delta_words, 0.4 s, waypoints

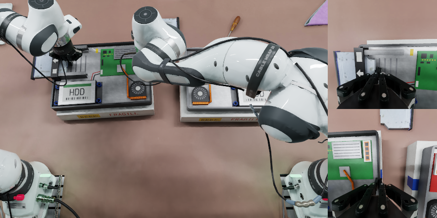R -63 943 517, -1 100 1, 100 1 6, 8. L -393 940 564, -8 100 0, 99 8 6, 1. Camera 1042, 0 94 35, 100 0 0

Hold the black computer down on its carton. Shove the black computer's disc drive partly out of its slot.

R right 17 down 1 tipright 1 close 8 L right 3 down 1 near 1 tipaway 0 close 1
